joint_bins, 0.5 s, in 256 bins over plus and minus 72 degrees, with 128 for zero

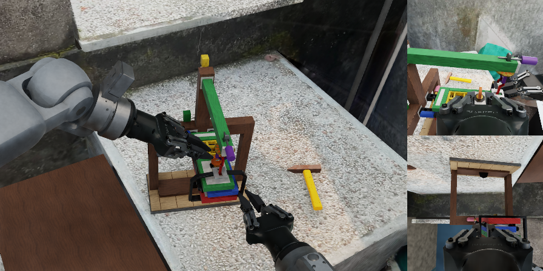R joints -116 -27 64 138 -83 -15 -45, 520 -157 206, 92 30 -24, -31 95 -1, 13. L joints 132 58 -94 -75 -93 22 48, 568 -84 277, 7 -85 -53, -99 -13 7, 20. Camera 2 3 869, 71 -10 -69, -7 -100 7

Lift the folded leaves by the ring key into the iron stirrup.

156 180 114 112 103 170 197 35 117 116 135 115 121 133 119 51
